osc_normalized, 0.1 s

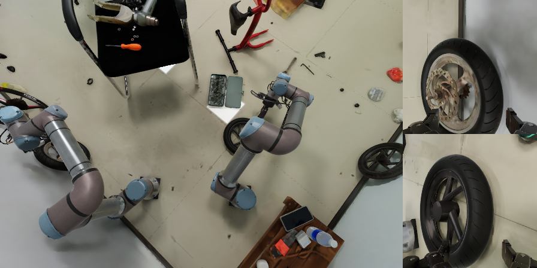R 512 -405 66, -67 30 -68, 62 -27 -74, 72. L 194 823 325, -32 24 -91, -73 55 41, 88. Camera 109 -94 1334, 21 6 -98, 8 -100 -4

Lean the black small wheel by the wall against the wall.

[-0.002, 0.023, -0.014, 0.000, 0.000, 0.000, -0.64, 0.000, 0.000, 0.000, 0.000, 0.000, 0.000, -1.00]
